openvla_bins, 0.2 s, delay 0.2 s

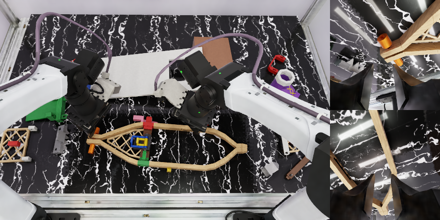R 90 41 704, -27 34 90, 38 -82 42, 26. L -228 56 717, 4 45 89, 83 48 -28, 31. Camera 724, 1 -45 -89

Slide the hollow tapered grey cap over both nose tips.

127 128 128 129 127 126 77 128 133 127 135 158 170 93
